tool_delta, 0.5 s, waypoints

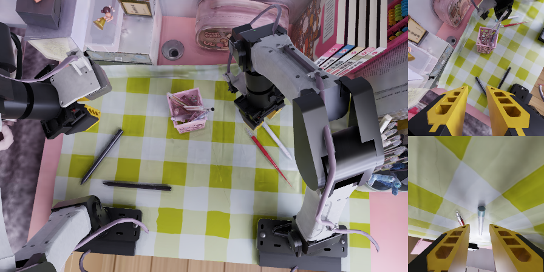R 138 766 206, 19 93 -31, 81 3 59, 30. L -204 575 180, 45 87 21, 44 -1 -90, 29. Camera 801, 0 98 21, 100 0 0

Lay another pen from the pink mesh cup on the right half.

R488501425498509501501 L500500500500500500501
